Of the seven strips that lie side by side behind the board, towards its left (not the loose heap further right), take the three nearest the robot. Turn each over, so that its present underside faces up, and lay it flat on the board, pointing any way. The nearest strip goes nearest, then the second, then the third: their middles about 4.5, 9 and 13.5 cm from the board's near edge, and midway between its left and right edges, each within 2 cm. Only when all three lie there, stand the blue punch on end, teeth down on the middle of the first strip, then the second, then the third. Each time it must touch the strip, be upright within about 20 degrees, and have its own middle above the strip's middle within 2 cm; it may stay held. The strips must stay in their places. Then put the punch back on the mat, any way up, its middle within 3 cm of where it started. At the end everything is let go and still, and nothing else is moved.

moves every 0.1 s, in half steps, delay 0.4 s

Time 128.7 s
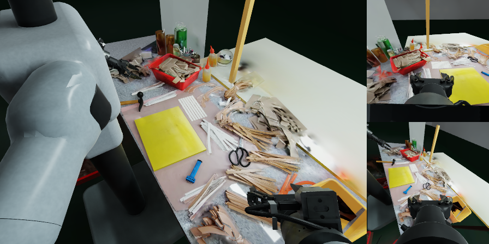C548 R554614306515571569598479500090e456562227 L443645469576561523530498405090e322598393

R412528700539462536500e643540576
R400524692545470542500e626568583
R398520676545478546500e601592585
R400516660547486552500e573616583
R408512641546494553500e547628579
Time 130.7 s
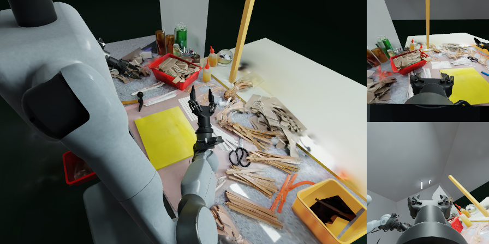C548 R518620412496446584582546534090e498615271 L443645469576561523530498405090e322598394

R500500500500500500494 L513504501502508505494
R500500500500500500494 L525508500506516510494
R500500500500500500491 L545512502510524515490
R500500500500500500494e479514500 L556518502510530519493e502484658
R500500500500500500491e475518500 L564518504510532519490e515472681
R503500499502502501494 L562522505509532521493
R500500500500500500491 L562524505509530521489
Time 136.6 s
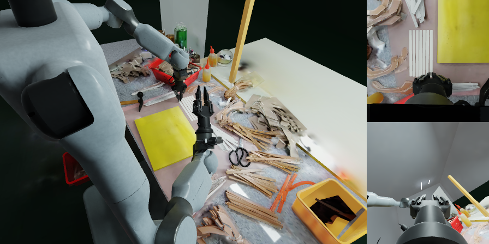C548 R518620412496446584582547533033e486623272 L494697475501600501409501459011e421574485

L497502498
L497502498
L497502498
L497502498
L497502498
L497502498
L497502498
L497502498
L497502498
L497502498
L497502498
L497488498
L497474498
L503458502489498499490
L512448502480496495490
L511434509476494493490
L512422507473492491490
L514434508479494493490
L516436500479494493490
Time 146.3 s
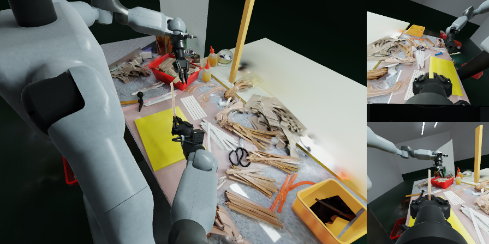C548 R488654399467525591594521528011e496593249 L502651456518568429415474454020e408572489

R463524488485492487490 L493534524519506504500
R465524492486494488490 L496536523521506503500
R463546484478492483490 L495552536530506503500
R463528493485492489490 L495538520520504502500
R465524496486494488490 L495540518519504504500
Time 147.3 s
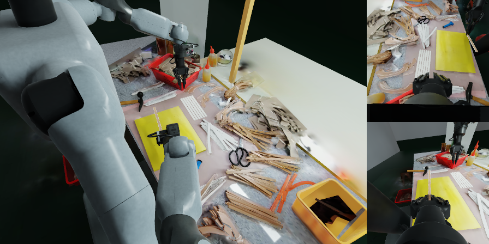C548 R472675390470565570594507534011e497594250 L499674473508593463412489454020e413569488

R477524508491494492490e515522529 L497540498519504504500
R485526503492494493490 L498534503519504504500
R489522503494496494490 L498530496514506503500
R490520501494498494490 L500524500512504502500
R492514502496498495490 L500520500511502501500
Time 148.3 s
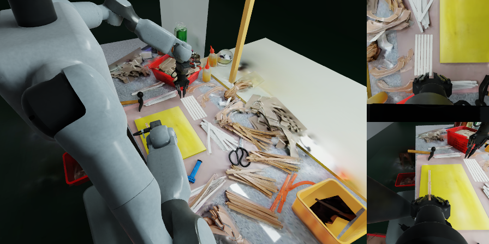C548 R463690387477582552591500541011e499605260 L498692476501600493409499459020e422572485

R495508502 L502510497506500501500
R496504500502500501514e509496505 L503504499
R495502502502500501514e510494503
R502502501500500500512
hold
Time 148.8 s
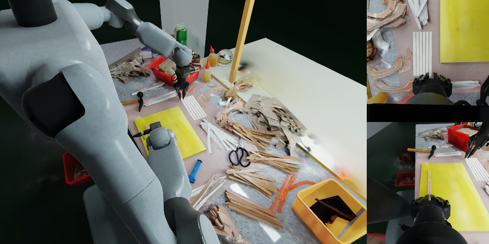C548 R463692387477582552591500541011e500605261 L498695476500600500408500461020e424574485

hold
hold
hold
hold
hold
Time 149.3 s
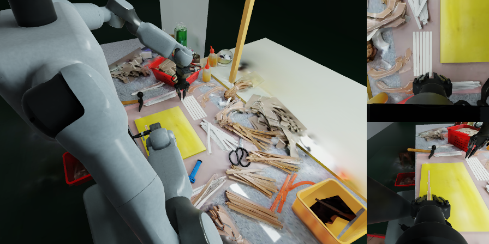C548 R463693387476582553591500541024e501604261 L498695476500600500408500461020e424574484

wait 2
R503490499 L498506499
R505480498 L497512498
R511462497 L498514499
R518452496 L499512502
R520448497e525466493 L499508502
R518456496e527466497 L496506500
R515468497 L496504500
R513474498 L496504500
R510476499 L494504499500496500500
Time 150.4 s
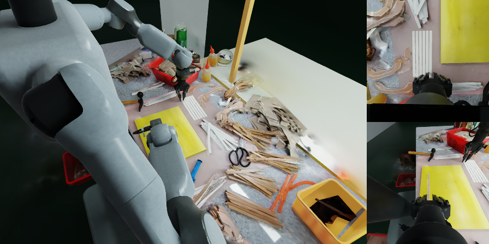C548 R464686387476582553591501541024e503601260 L498697476500600501408500461020e424575484

R510484499 L494504499
R508494498 L494504499500498500487
Re511490504 L494504499499498502487
Re510492503 L496504500499498502491
L497502501
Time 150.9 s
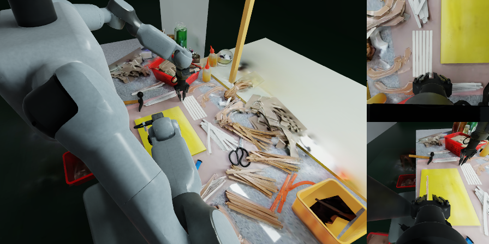C548 R466678386476581553591501541024e507596260 L498697476501600501408501460020e424575484

hold
hold
L497496501
L497490501
L498488499
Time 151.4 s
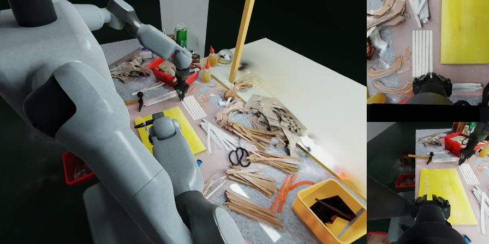C548 R467678386476582553591500541024e508594260 L497697476500600501409501459011e424575484

L504484500
Re517486510 L506482501
Re521484512 L507482504
L505482503
L506486501
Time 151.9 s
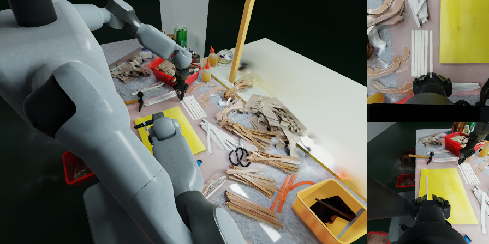C548 R467678386476582553591500541024e509594260 L496697475499600500409499459011e424575484

L506492501
L506494501
L506494501
L508494502
L508494502
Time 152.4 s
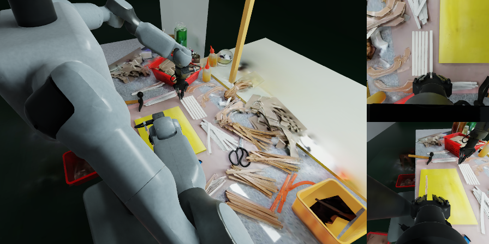C548 R467678386476582553591500541024e511592261 L496695475499600500409499459011e423574485

L506494501
L504496500
hold
hold
hold
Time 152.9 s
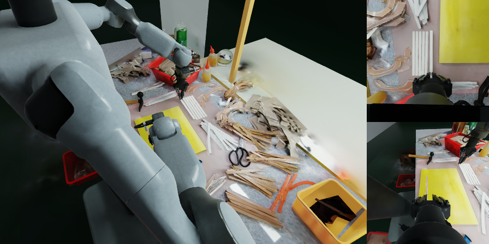C548 R467678386476582553591500541024e511592261 L496694475499600501409500459011e423574485

R510490503507502504500 L500480500490498497490
R519480506515504511500 L501462498481496496490
R537476500519508515500 L502440505475492495490
R547474499521510516500 L503430502471492495490
R542482494514508512500 L502442508478494494490
R546478496515508513500 L505438498475494495490
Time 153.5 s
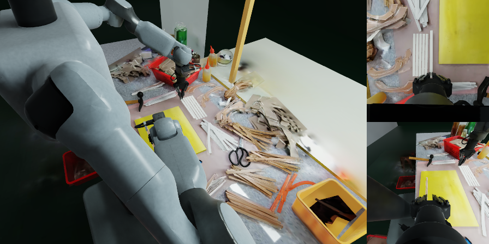C548 R467676388474578557591501540024e511590260 L497692474500600496409498458011e421573485

R548464504524508518500 L503424483466492495490
R562466501526510519500 L514416480465490492490e467500506
R562466501525512521500 L515420469465490494490e473506503
R555470501521510519500 L516436452465492494490
R548472500521508516500 L514446455469492494490
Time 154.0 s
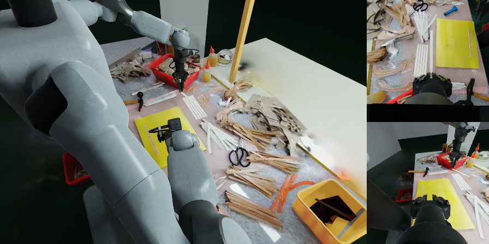C548 R476666390468561572593507535024e508581252 L497676472504596471411490455011e414569488

R536480502516506512500 L508464465477494496490
R539478504519508515500 L513462457474494497490
R544464507525508521500 L517454441468492496490
R552464509527510522505 L520450433465492494490
R551462511528510520505 L518450432462492494490
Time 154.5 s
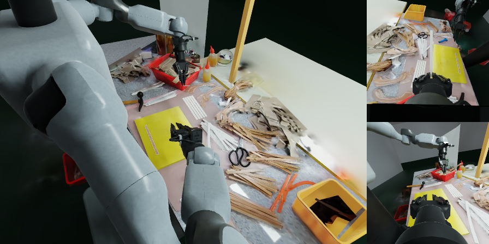C548 R489656392466537586594516531024e507578249 L501658462512582445414481453011e409570489

R549462512528508520500 L518452432462492494490
R548460513527508522500 L519454430464490495490
R548460516527510522500 L521456427464492495490
R546458517529510521500 L519456426464492495490
R543458522529508521500 L521456427465492494490
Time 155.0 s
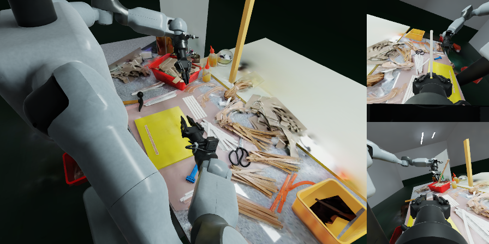C548 R500645394469510594592526528028e507582251 L506645446520561424416471454011e408573488

R541458525529508521500 L520454424463492493490
R534454533529508521500 L517458429462492494490
R527454538529508521500 L514464434462494494490
R514456549531510522500e469582542 L512474451469494494490
R503462552529508521500e460586546 L508482465477494496490
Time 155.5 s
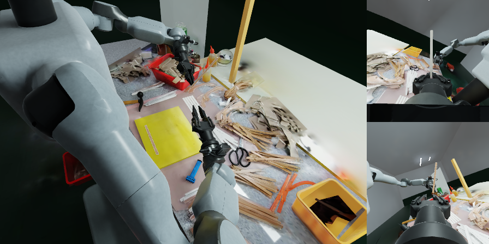C548 R513633398478480595589536528028e507592257 L512632428530532410418460459011e407580486

R494478535521504516500 L504490484487496499490
R496484528515504513500 L502498492
R499484527515506513500
R493482528511502509500e469542526
R492486526505500503500e472532516
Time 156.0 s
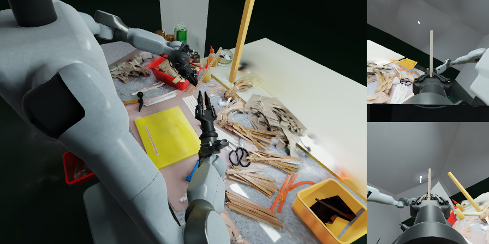C548 R519622408491454588584544532028e502608266 L515624415536505407418454466011e406588484

R501488519
R497490517
R497494510
R498492508e485514503
R497494510e480516503
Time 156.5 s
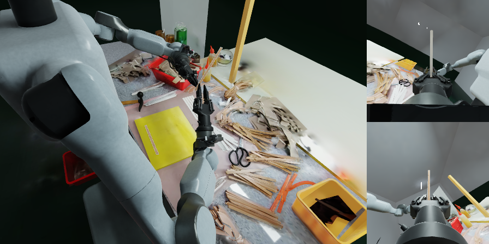C548 R519619414496447584582547533028e497616272 L515624414536504407418453467011e406589483

R500492509
R497494510
R497494510
R498494508
R497496505500498500478e486510504
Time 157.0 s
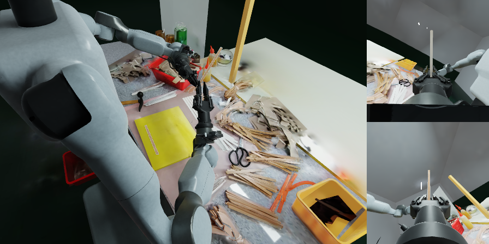C548 R518617416496446584582546533028e495618273 L515624414536504407418453466011e406589483

R498498503500498500478e486510501
R500500500502502501485
hold
hold
hold
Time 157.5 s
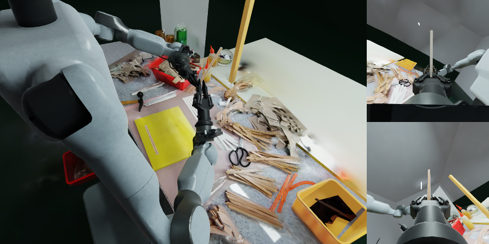C548 R518616418496447584582547534016e495619274 L516624415536504407418453466011e406589483

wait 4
L498498499500500500514
L498498499500500500510
L498498499500500500508
hold
hold
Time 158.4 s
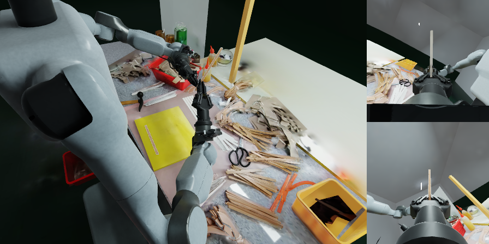C548 R518616418497446584582547533011e493620274 L516624415536504407418453466011e406589483

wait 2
R498506487491496495490 L496500516
R499516477484494488490 L489500531
R491534467478492483490 L483504555509502500500
R479544465475492479490 L479506569518504501500
R482532476481494485490 L488502553515500502500
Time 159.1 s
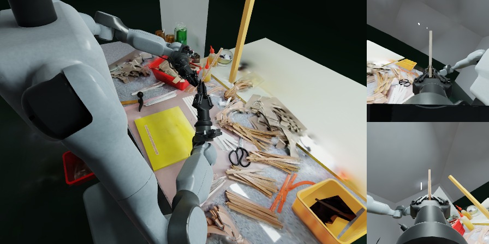C548 R518616418496447585582547533011e494620273 L515624415536504407418453467020e406588483

R478532478480494486490 L490514550519502504500
R465544480475490483490e505466466 L483528555529506505500
R473532482482492487490e502476476 L491518548521504503500
R478530483485494487490 L492524546521504503500
R467542481478492483490 L488544550529506505500
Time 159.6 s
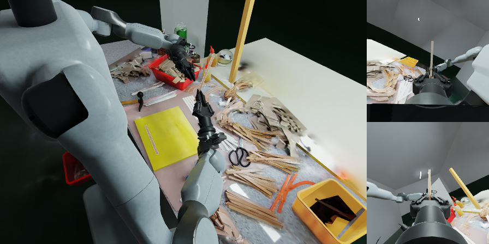C548 R515625412486464592586541529011e497611265 L511624426534513407418456464020e404584486

R474532485482494487490 L495528541521504503500
R472530484483494486490 L495530541521504503500
R463542484476492482490 L491548548528506504500
R473530487482492487490 L498532536520504502500
R474526485483492486490 L496534535521504503500
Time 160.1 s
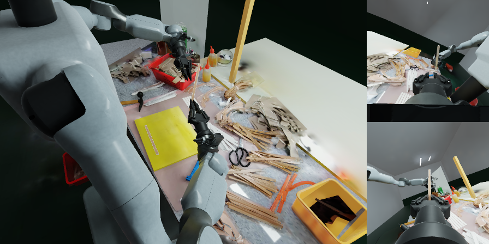C548 R507635408476484596589535528011e499604258 L507631438528534410417462459020e405579487

R466542483479492481490 L491550543529506505500
R473528487485494487490 L498532536521504503500
R472528489482492487490 L499534534520506502500
R465542485476492482490 L495550545528508504500e521476503
R472526489485494487490 L497536533521504503500e517476503
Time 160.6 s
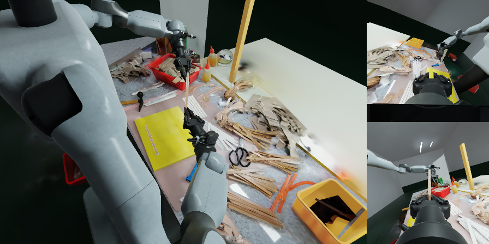C548 R500645404470505595592528527011e500597254 L505641448523553418416467456020e407575488

R470526488484492488490 L496538535523504504500
R467542486478490483490 L491552543529508505500
R474526490485494487490 L497538530521506503500
R473526491485494487490 L498536531520504502500
R467542486476492482490 L495552541529506502500
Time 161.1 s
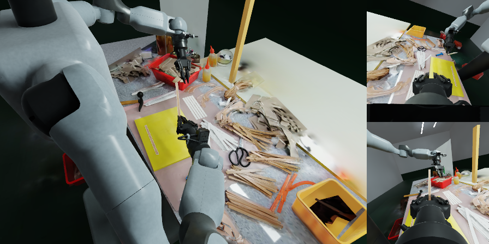C548 R493655401467525591594521528011e501592252 L504651457518569429415474454020e410571488

R471526490484492488490 L496540528521506503500
R470524492486492488490 L496538523520506505500
R468544487478492483490 L495552536528506504500
R469526494484492488490 L497540526521504503500
R470526499486492488490 L495544520521506503500
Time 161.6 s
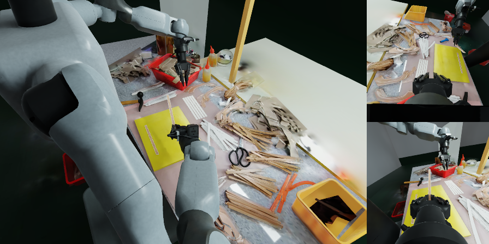C548 R486665397467546582594514530011e502591252 L503662466512583445413482453020e413570488

R470544492478492483490 L498558529528508504500
R470528497485492489490 L497544514520506505500
R473524503488492489490 L497546510520506505500
R480540495481492485490 L498554512524506502500
R472532500484492488490 L496550502520506502500
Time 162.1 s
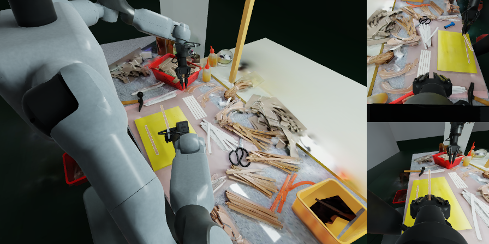C548 R481676393470564570594507534011e503593254 L502674474508593463412489454020e416570488

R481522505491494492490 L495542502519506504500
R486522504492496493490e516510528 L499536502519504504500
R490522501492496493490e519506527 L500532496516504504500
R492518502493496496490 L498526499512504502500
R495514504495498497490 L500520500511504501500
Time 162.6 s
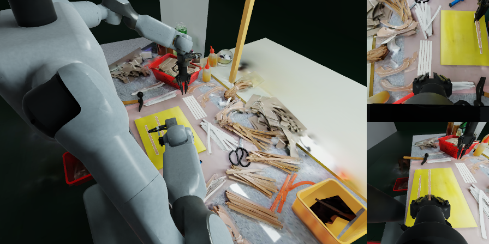C548 R475685391474578558592502539011e505599260 L501685477504598481410495457020e420571486

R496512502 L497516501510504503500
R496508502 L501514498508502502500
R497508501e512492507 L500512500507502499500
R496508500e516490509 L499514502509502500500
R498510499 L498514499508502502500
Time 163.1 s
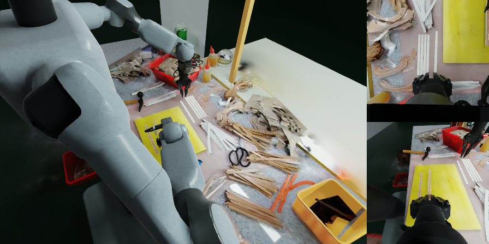C548 R473690391476582552591500540011e507601265 L501692477501600493409498459020e424573485

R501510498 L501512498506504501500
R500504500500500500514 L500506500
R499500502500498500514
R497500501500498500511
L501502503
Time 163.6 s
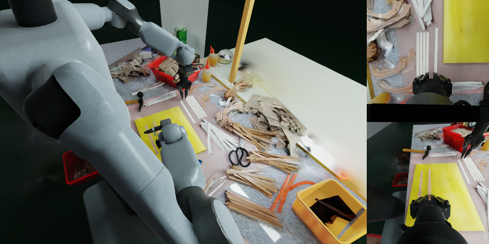C548 R473693391477582552591500540011e508601266 L501694477500600499408500460020e426574484

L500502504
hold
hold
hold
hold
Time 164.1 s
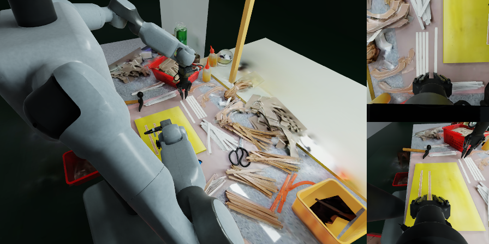C548 R473693391476582552591500541023e509601266 L501695477500600500408500461020e426574483

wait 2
L494488490
L490476481
L488480477
L487492479
L488500481
L488502484
L491502488
L492506493
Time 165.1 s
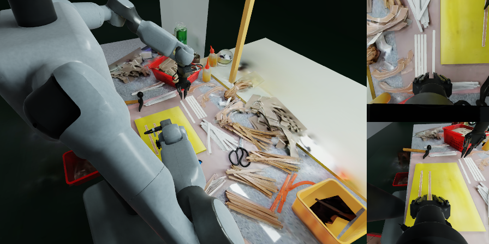C548 R473693391476582552591500541023e509601266 L499692474500600501408501461020e425572484

L497510498
L496512500
L498510499
L499506497
hold
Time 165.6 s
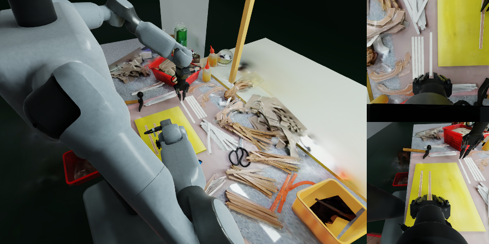C548 R473693391476582552591500541023e509601266 L498693471500600500408501461020e424573485

hold
hold
R504490500 L502506501
R507480499 L502514501
R513462498 L500514500
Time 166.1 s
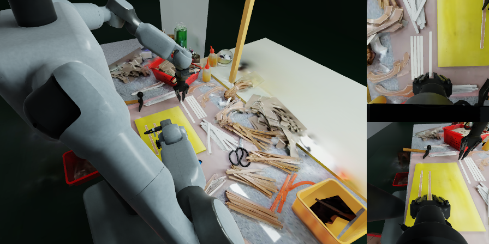C548 R473693391476582552591500541023e509600266 L497695471500600500408500461020e424574484

R517452498 L500512500
R519448499 L500506500
R517454498e522462494 L497504498
R514466499e523464497 L497506498
R515474497 L495504497500498500500
R513476498 L493504496500496500500
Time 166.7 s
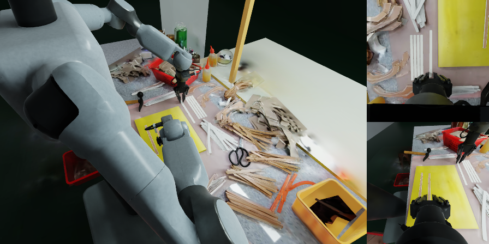C548 R474686391476582552591501541023e510598265 L497697471500600501408501461020e425575484

R508484498 L493504496
R505492498 L493504496499498502487
R503496499e509488500 L495504497499498502487
Re508488502 L497504498499500502491
L497502498
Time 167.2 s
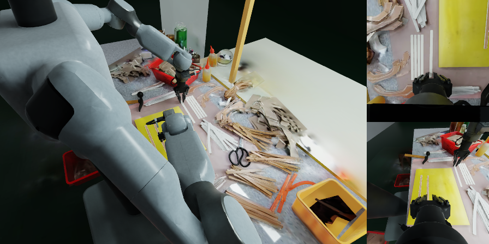C548 R477679391476582552591500541023e513592264 L497697471501600501408501460020e424575484

L497502498
L497502498
L497496498
L497492498
L498488499
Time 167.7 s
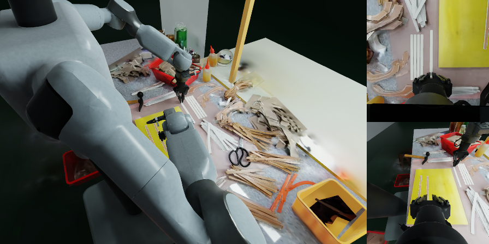C548 R477678391476582552591500541023e514591265 L497697471500600501409501459011e424575484

L502484504
Re515482506 L504482505
Re517480507 L504482505
L505484503
L505488503
L503492502
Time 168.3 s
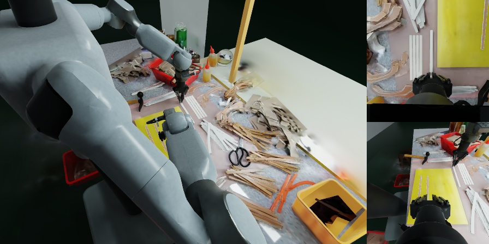C548 R477678391476582552591501541023e514591265 L496696470499600500408500460011e424575484

L502494504
L504494505
L504494505
L504494505
L502496504
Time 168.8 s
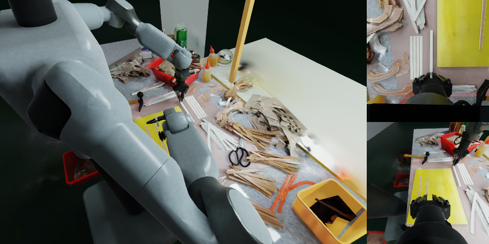C548 R477678390476582552591500541023e516589266 L496695470499600500408500460011e424574484

L502496501
hold
hold
hold
hold
